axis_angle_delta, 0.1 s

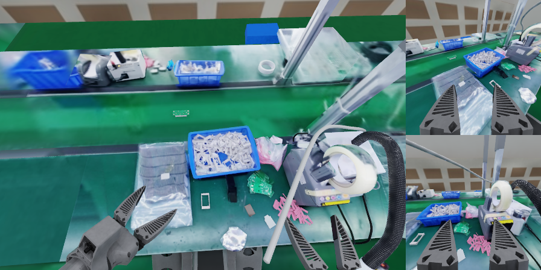R 306 -255 160, 94 1 -34, 0 -100 -2, 119. L 358 162 125, 66 -46 -60, -55 -84 4, 109. Camera 306 36 651, 46 -1 -89, -1 -100 1

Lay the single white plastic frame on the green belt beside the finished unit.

left position: 0.2 -2.2 -0.9; rotation: 0.38 0.19 -0.91 10.5; gripper: 10.7
